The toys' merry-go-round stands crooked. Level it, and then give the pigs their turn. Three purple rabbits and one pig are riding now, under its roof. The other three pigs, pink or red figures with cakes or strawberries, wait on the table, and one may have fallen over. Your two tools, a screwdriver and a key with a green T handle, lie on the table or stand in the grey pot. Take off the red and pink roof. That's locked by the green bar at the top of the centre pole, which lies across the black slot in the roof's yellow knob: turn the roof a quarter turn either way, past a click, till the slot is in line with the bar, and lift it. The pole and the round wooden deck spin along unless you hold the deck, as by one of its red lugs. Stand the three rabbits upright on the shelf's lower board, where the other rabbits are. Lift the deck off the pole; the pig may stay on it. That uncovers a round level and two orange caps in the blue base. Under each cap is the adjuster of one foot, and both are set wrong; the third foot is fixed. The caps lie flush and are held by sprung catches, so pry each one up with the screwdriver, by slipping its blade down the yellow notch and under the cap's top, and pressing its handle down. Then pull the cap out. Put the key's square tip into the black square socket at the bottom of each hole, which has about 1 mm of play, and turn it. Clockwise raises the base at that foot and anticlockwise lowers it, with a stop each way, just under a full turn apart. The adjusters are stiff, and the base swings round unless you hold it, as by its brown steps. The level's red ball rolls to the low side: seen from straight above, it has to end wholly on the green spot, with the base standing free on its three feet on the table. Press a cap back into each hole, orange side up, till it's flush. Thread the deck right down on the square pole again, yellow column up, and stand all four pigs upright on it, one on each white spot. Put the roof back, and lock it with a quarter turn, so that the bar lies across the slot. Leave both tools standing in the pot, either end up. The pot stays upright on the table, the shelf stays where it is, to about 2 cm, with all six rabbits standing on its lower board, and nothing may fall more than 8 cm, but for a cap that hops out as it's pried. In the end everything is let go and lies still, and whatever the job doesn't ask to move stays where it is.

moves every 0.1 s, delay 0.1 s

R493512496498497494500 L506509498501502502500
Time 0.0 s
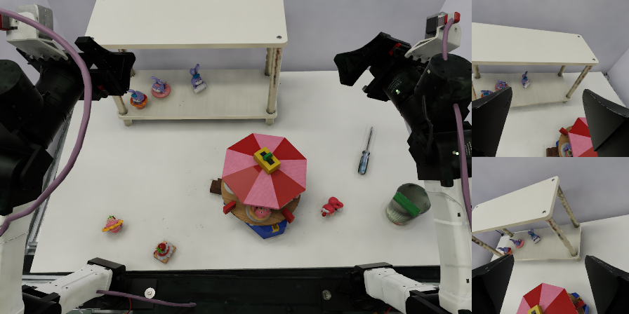C558 R559618380476508597587546518084 L447605368527495596592472473084

R486524493495494488500 L512517496502505504500
R472543486491488481489 L522538491502509507490
R462556480489484476489 L528546487504512509490
R457563476489481473483 L532554483505514510485
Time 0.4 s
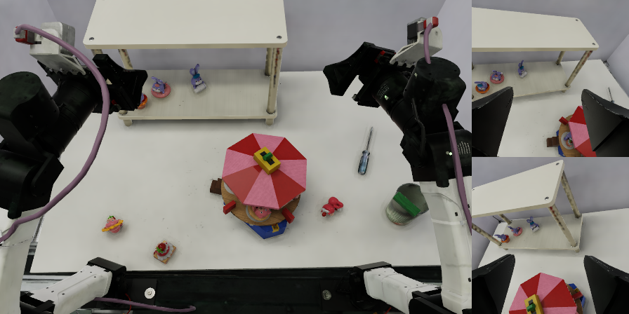C558 R550627378466519592589538525074 L454620365536503593591476466074

R457566475489480471491 L532554483505514510492
R460565476491480472490 L531554485506513509488
R461564477491480473495 L531555487506513509493
R465561480492482476500 L531557488506513508488
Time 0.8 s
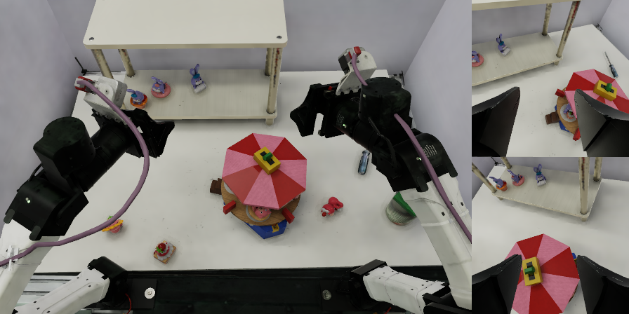C558 R533647369452539579588520543061 L464645358552512585585485450060

R468556482492484478500 L531556489506513508492
R475547485494487482500 L532555489507513507492
R479538487496489485500 L533554489507513506500
R486528491498492488500 L534554487507513505500
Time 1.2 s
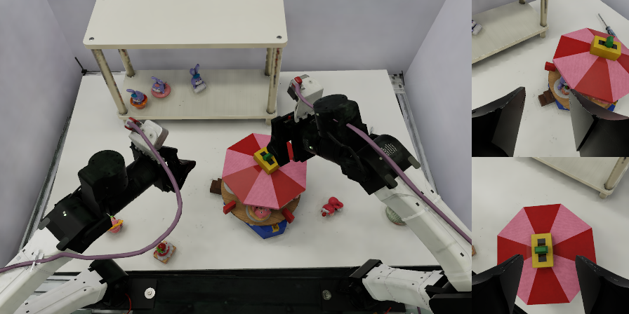C558 R522662363448555565582510557061 L474670352563521574577493437051

R489521494499494491500 L534553487507513505500
R495513498500497494500 L531548487507512504500
R499508500500499496500 L528544488506511503500
R501505500501499497500 L523535491505509502500
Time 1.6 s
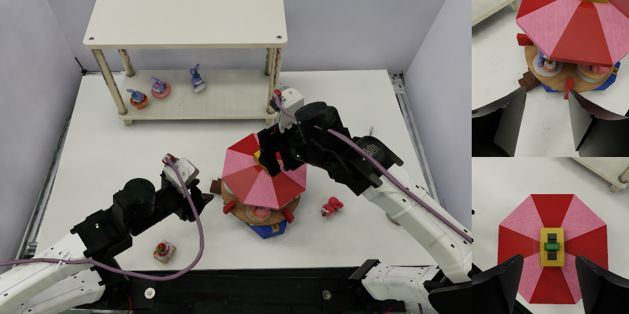C558 R519667362448559562579507560061 L482690346571527565568498426051

R501503500501499497500 L520531492504508502500
R501503500501500497500 L514520495504505501500
R501503500501500497500 L510514495503504501500
R501503500 L507501499504502499500
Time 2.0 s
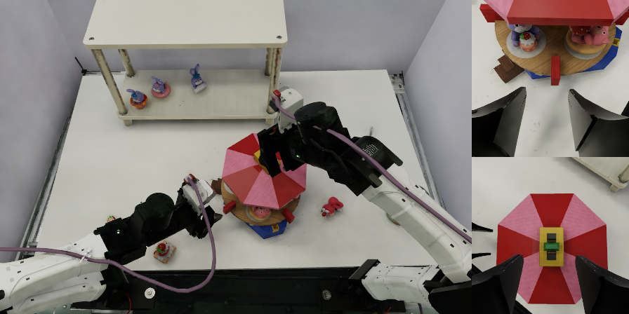C558 R520667362448559562579506560061 L486707341574536557560502420051

R501503500 L505494502504501498500
R501503500 L504492504504500497500
R500502500 L503493504504500498500
L503493503504500498500
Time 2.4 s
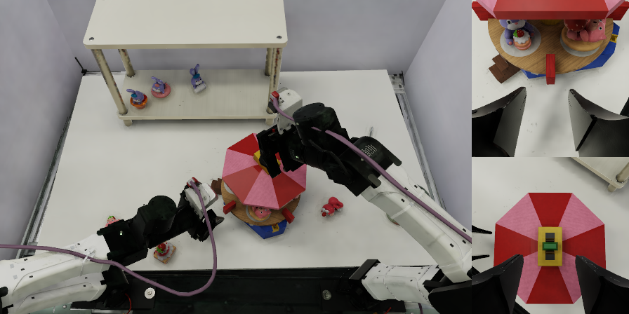C558 R520668362449560562579504561061 L487707341575535556560502420050

L502494503504500498500
L502495503503500498500
L501497502
L500498501
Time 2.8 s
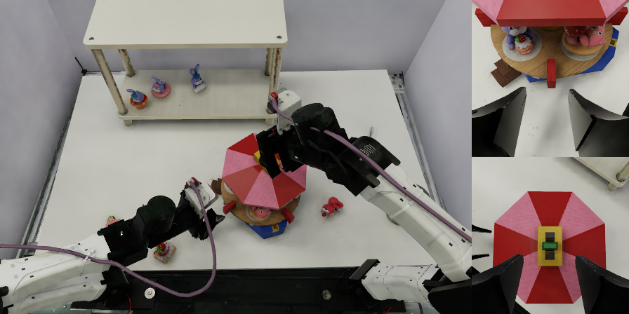C558 R520668362450560562579504561061 L488705342575532557559503420050

hold
hold
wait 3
R496507505500500502500 L509499504501499497491
R491515509 L518498509502499493491
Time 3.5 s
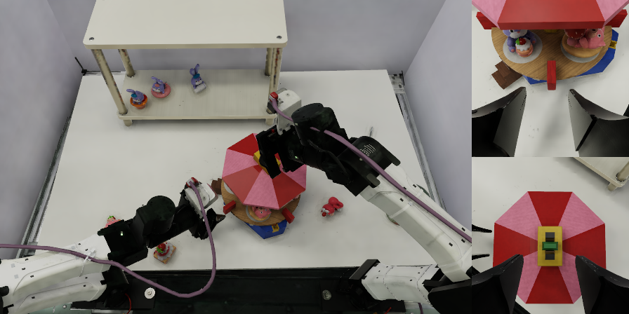C558 R520668362450560562579504561061 L488705342576531557559504420049

R489525512 L522506512501499494492
R488528514 L522512512500499496500
R490524512500500502500 L515513509499499498500
R491518510500500502500 L511508507499499498500
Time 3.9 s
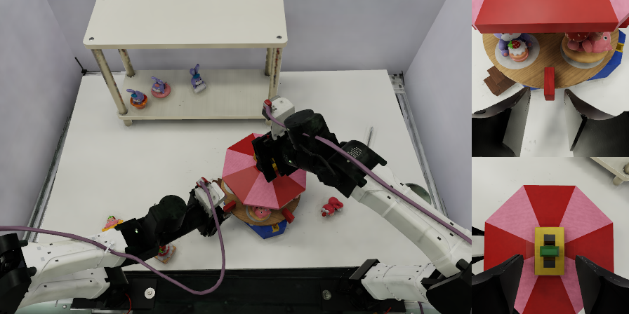C558 R518679364451563560580504560061 L493712345575533557560504420040

R493506509501500503500 L507501505
R495501507501500503500 L505499503
R496498505501500503500 L503497502
R497498504501500503500 L503497501
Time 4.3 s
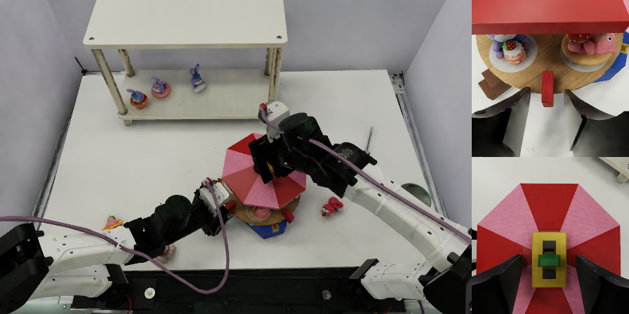C558 R517681365451563560580504560061 L494713346575532558560504420040

R497498504501500503500 L502498501
R498498504501500503500 L502499500
R498499503500500502460 L501499500499500499465
R498499501500500502460 L501499500499500499465
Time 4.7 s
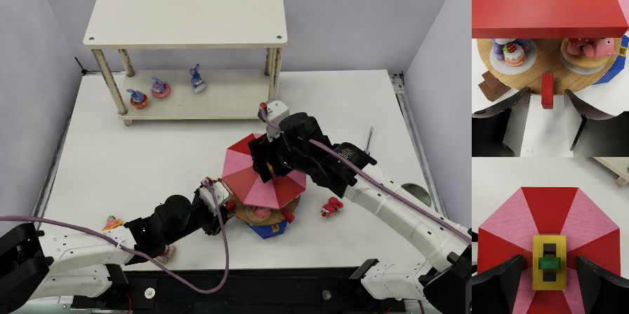C558 R517680365451562561579504561055 L495712346575532558560503420035

R499500501500500501471 L501499500500500499477
R499500500500500501485 L501499500500500500495
R499500500500500501485 L501499500500500500494
R499500500500500501485 L500499501500500500494
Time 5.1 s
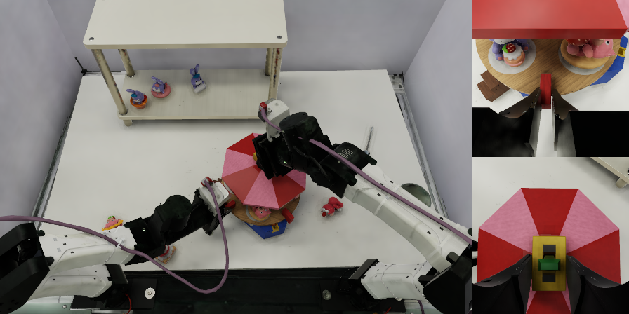C558 R516680366450562561579504561036 L495712346575532558560502420012

hold
hold
hold
hold
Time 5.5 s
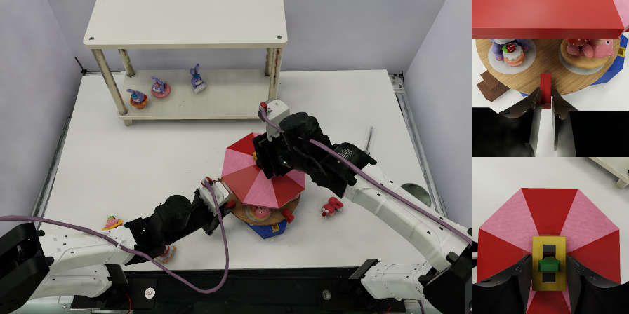C558 R516680366450561561579504561036 L495712346575532558560502420012

R497500495500489500490 L502499498500509500490
R493500491500479500490 L503499496500518500490
R493499489501468499490 L500499499500523501490
R493499486503461499490 L499499500501525501490
R494499485503457499490 L499499501500526501490
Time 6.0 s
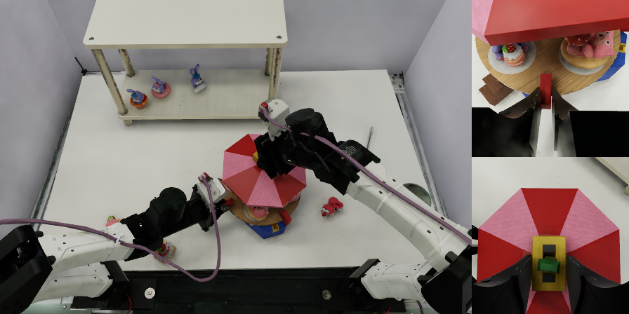C558 R516680365439561551567505574036 L493712348582532548550502414012

R495499484503455498490 L499499501500526501490
R496498484502455498490 L498500501500527501490
R498498483502455498490 L497501501500528501490
R498497485502459499490 L497502503499529501490
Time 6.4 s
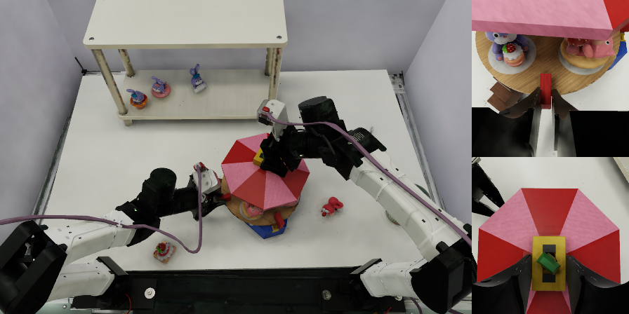C558 R516680364427561531541504591036 L491712352588532534536501407012

R498496486502462500490 L496502504498529502490
R499495489502468500490 L497502506498527501490
R500494491502473500490 L497501507498524501490
R500493494502480501490 L498500508499518501490
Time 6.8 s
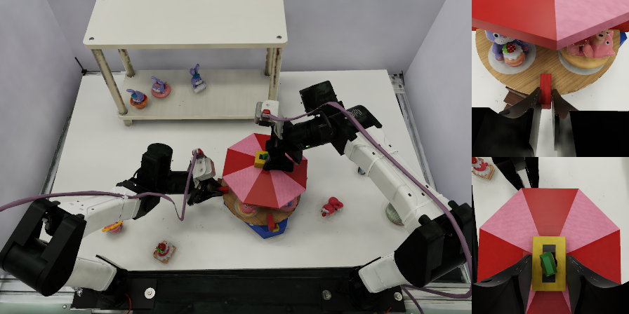C558 R515680363421561505509503600036 L490712359594532512512500401012

R499493497502486501490 L499498510500512501490
R499493497502491501490 L499498505500507501490
R499493497502494501490 L499498502500504500490
R499493497502495501490 L498498500
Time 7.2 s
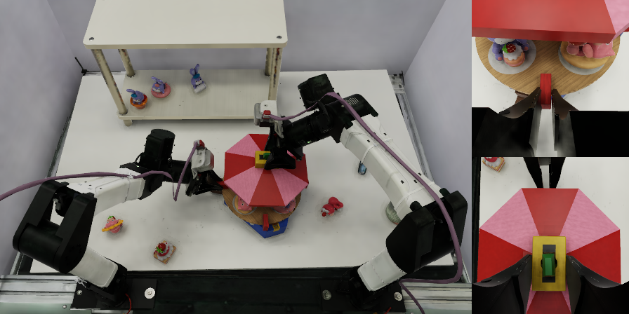C558 R515680363421561499500502600036 L490712362594533503504499400012

R499493497501496501490 L499498499
R499493497501496501490 L499498499
R499493497500497501490 L498498499
R499493497500497501490 L499498499
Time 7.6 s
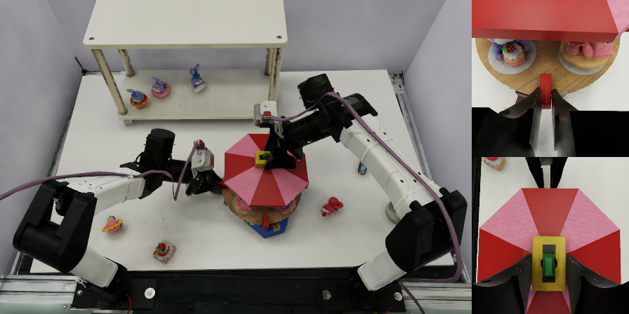C558 R515680363421562498499501600036 L490712362594533503503500400012

R499493497 L499498499
R499493497 L499499499
R499495497
R499497498
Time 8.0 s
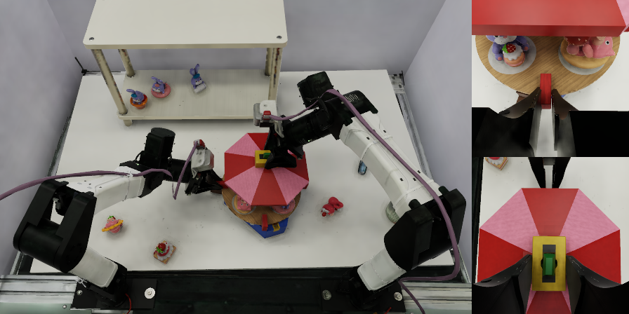C558 R515679363421562497497500600036 L490712362594533502503500400012

R499498498
R499498498
R500498498
R500498499
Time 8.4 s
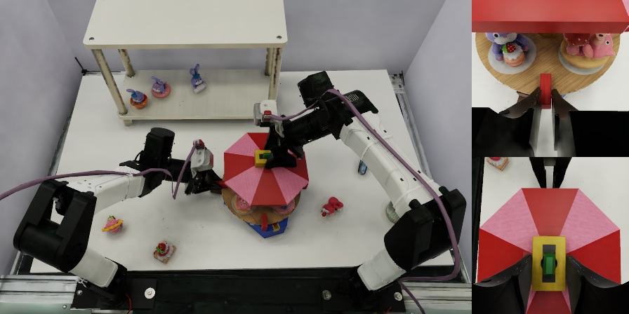C558 R515679363421561497496500600036 L490712362594533502502500400012

R500499499
hold
hold
hold
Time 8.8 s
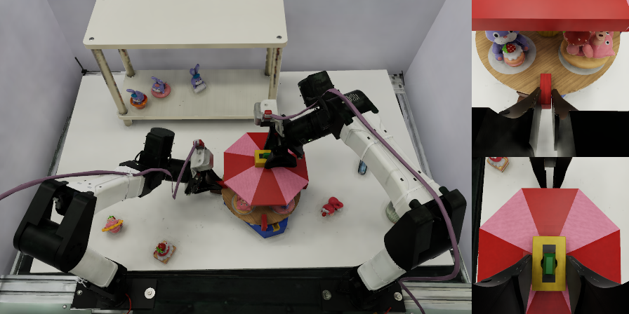C558 R514678363421561497496501600036 L490712362594533502502500400012

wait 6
R500498499500503500490
R500496500500506500490
R500495500500506500490
R501494501501505500490
R502496501501502499490
R501498501501500499490
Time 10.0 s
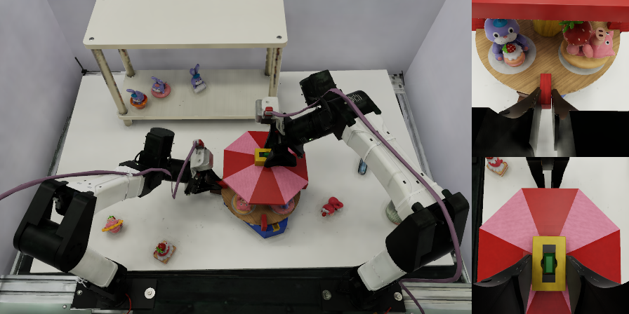C558 R514677363420560499500502600036 L490712362594533502502499400012

R501498501501497499490
R500498501501495499490
R499499501501498499490
R498502500500501499490
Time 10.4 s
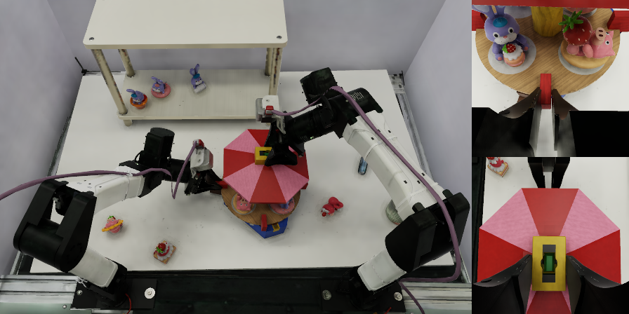C558 R514675363420560498498500600036 L490712362594533502502499400012

R497501501499504499490
R497499502500506499490
R498498502500503499490
R499496501502500499490
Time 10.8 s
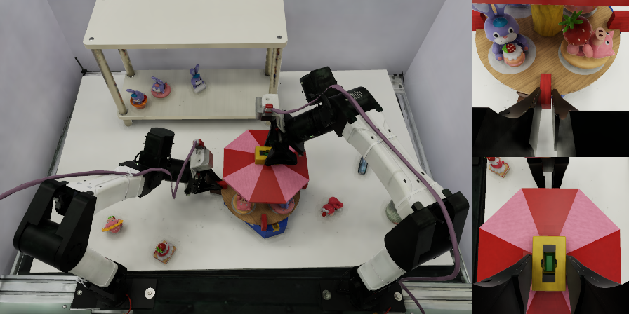C558 R515675363420560499501503600036 L490712362594533502502499400012

R498496501503498499490
R498495501503499499490
R498497501
R498499501
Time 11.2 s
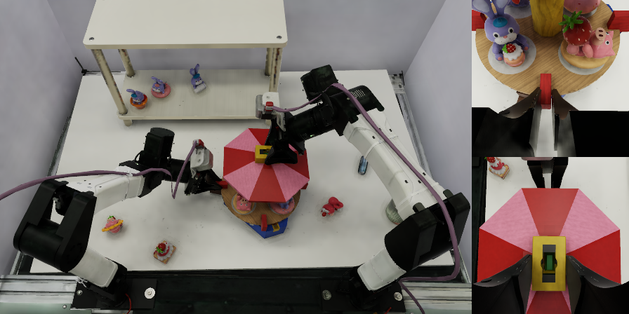C558 R515674363420560499500502600036 L490712362594533502502499400012

R500500500500500500490
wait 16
L500499500501500500533
L500499500501500500533
L499501500500500501529
L497506500498498503500
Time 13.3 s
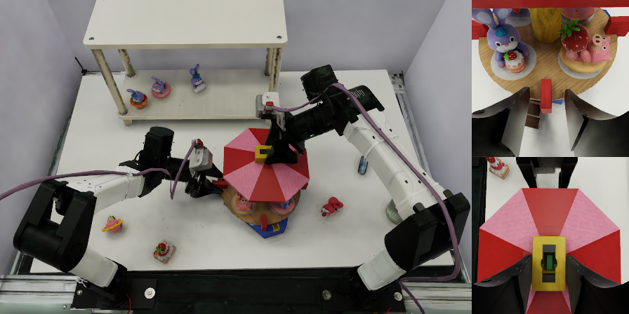C558 R515674363420560499500502600036 L491710362596529500500502400044

L496507500497497504500
L496507500497497504500
L496507500497497504500
L488503496496499504500
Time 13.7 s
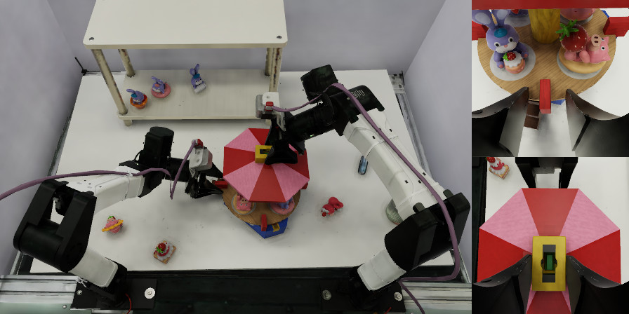C558 R515674363420560499500502600036 L490711361595530500500500400044

L481497491495500504500
R502492496498500499490 L477488494497501502500
R504485493496500498490 L476478498500501500500
R505477492495500498490 L483477502503501498500
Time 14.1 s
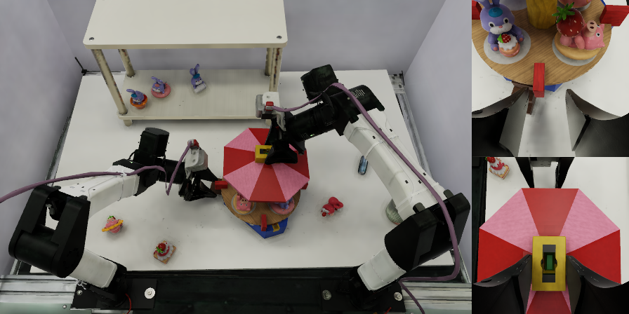C558 R515671363420560499500501600036 L484709361594535502503497400044

R506476491494500498490 L488480503503501498500
R506473494495500497490 L495487500502502498500
R505470496495500497490 L498490500501502498500
R508471507497501499490 L500492500501502497500
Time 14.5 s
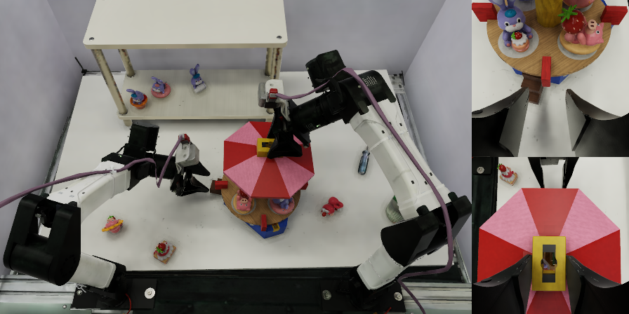C558 R515659361420560498500504600036 L481706361594535503504499400044

R512476514499503501490 L501492500501502497500
R525488532499508503490 L501492501501502497500
R536496548500513504490 L501492501501502497500
R546506564501516504490 L501492501501502497500
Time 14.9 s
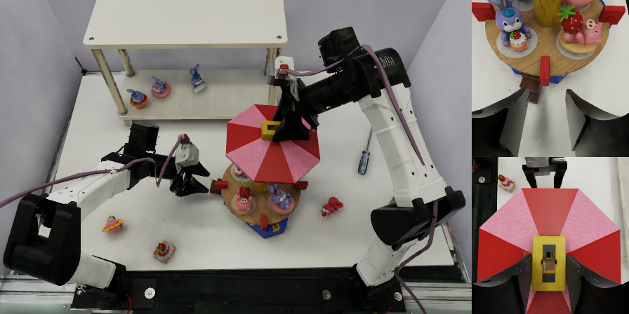C558 R521650367417556504506503600036 L481706361594534502503499400044

R551512572502518504490 L501494501
R549524573503516502490 L500497500
R547532574504514499490
R541543572505511497490
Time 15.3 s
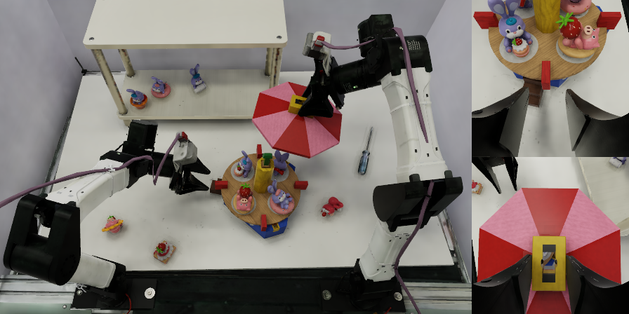C558 R538656388418554520527504596036 L481704361595532501501500400044

R539551571504510495490
R536559568504509494490
R536565566503509492490
R536571566502510491490
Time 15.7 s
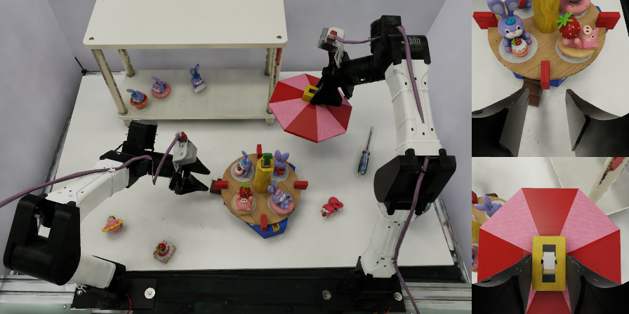C558 R547670405421555527535505594036 L481704361595532501501499400044

R539573567502512490490
R538573566502513491490
R537572565502514491490
R534566559502514492490
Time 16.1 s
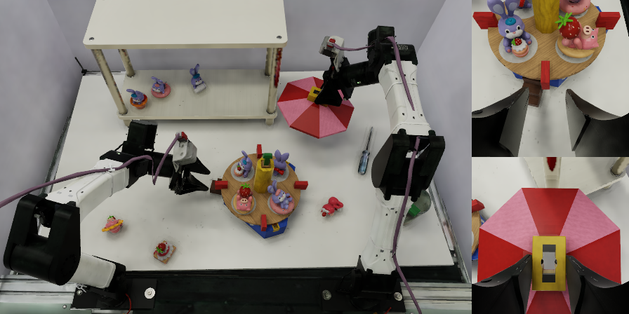C558 R556690422426559533543504590036 L481704361595532501501499400044

R532561554501514493490
R528550545502513493490
R525541539502511494490
R521528530503509494490
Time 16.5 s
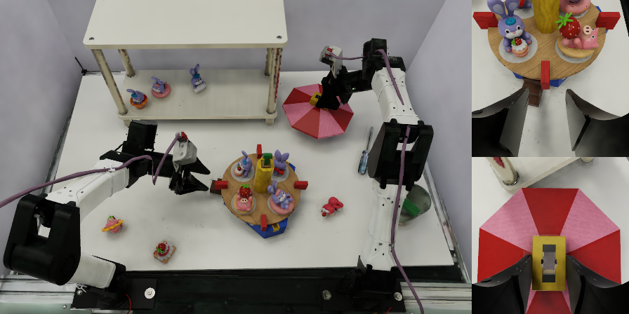C558 R562708433431562537550506586036 L481704361595532501501499400044

R518520524503507495490
R516512518503506495490
R514507514503505495490
R514506512502505495490
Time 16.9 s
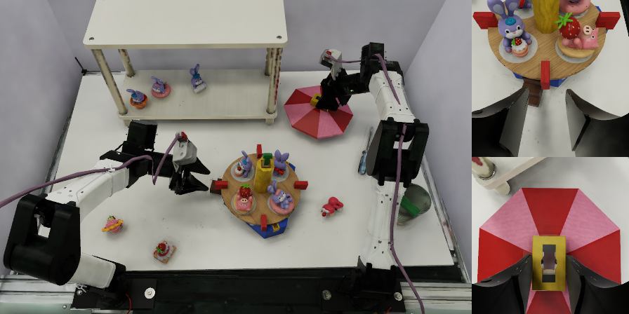C558 R563712436432562538552505585036 L481704361595532501501499400044

R513505511502505495490
R513506511502505495490
R513507510502505495490
R511507509501504496490
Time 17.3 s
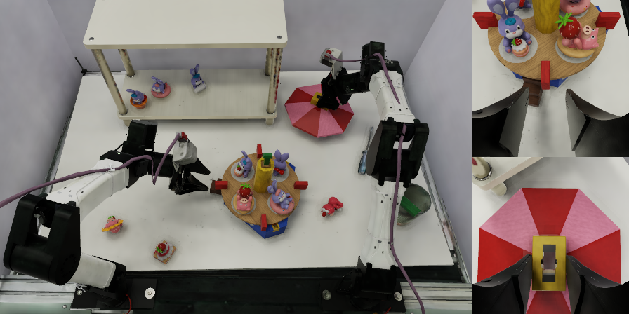C558 R564712438433563540554503584036 L481704361595532501501499400044

R509506506501503497490
R505504503
hold
hold
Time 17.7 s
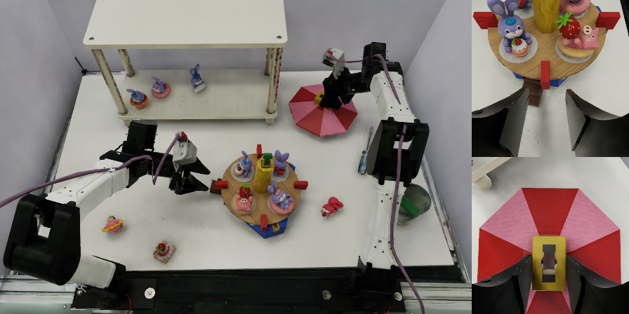C558 R567713440437565543556500583036 L481704361595532501501499400044

R497499498
R497500498
R497500497
R498500498
R499500498
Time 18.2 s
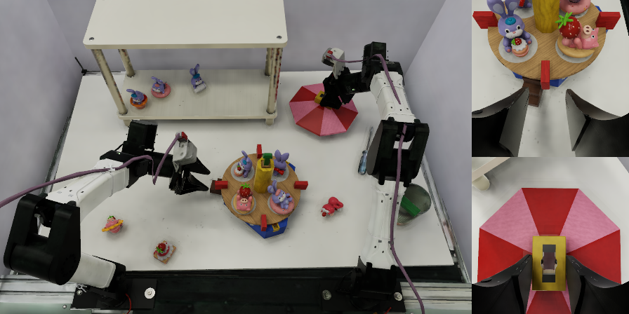C558 R567714440437565543556500583036 L481704361595532501501499400044

R499499498
R499499498
R499499498
R499498499
R500497499
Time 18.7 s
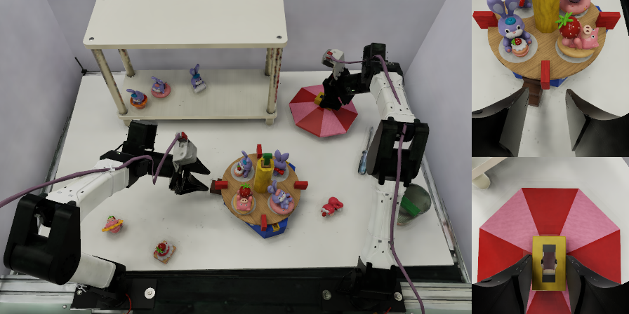C558 R567714439437565542556501583036 L481704361595532501501499400044

R499496500
R499496500
R499496499
R499497500
R500503502501499501490 L509487510502497497508
R500509504503499501490 L518474519503493493508
R500513503502499501490 L528471528505492491513
R498516501 L534472532506493489508
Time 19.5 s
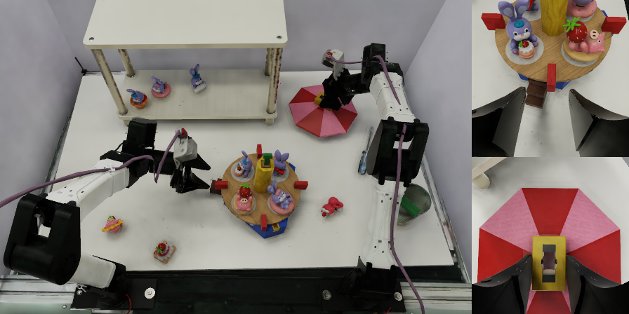C558 R567717439437565542556502583036 L484701365595530506506500400054

R498511501501499501490 L533485531505494490506
R499508502 L529495530504494491500
R499503503 L522503521502495493500
R499502503 L517507512501497495500
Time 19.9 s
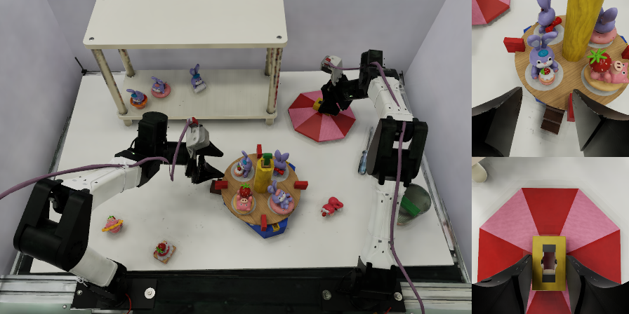C558 R567720438436565541556503583036 L492702373597524511511500401059

R498499503 L511503505501498497500
R498498503 L507501500
R499498502 L505500498
R499498502 L504500497
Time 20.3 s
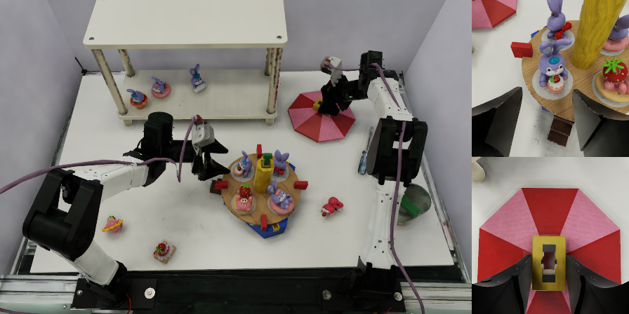C558 R567721439436565542556502583036 L494702375597522513513500401059

R499498501501499501525 L504501496
R499498501501500500525 L503501495
R500499501500500500522 L503502495
L501503496
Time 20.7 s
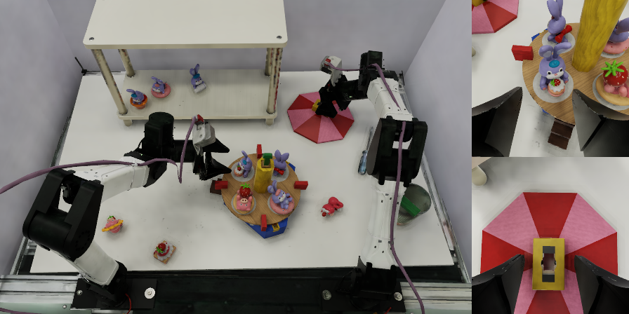C558 R566720440435563543555501583060 L495702375597521513513501401059

R502501498 L500502498
R502501498
R501501498
R506491490497500499500
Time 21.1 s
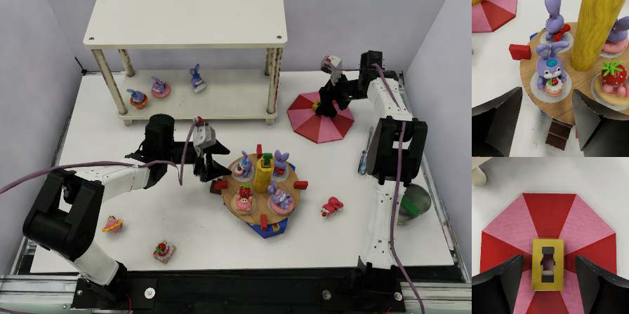C558 R566720439435563542555502583060 L495703374597521513513500401059

R510481483495500499500
R515466484498500500500
R519453488503500500500
R511452489508499502500
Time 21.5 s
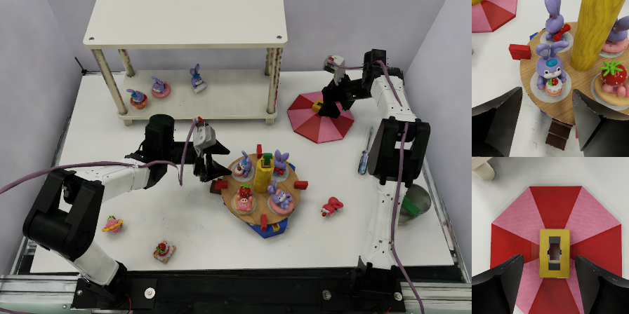C558 R570715436435565541556505582060 L495703374597521513513500401059

R500459488511498504500
R487472479510498507505
R481484474509498509505
R477490470508499511505
